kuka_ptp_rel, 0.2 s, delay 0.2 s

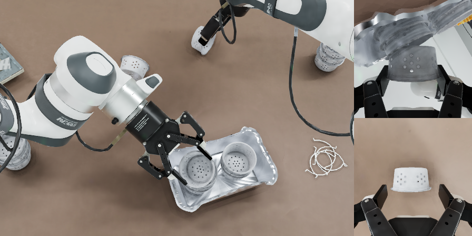R joints 5 42 17 -76 8 122 -41, 698 -115 51, -3 33 -94, 82 -53 -21, 88. L joints 8 22 -51 -126 -64 120 -14, 309 -81 101, -53 -77 -36, 59 -64 50, 68. Camera 2 -2 867, 48 -4 -88, 4 -100 7

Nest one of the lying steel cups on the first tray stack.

R: PTP_REL {A1 0.05, A2 0.32, A3 0.00, A4 -0.28, A5 -0.03, A6 0.58, A7 -0.08}
L: PTP_REL {A1 -0.73, A2 1.03, A3 0.65, A4 0.81, A5 0.79, A6 0.14, A7 -8.45}
L: GRIP(27.1)
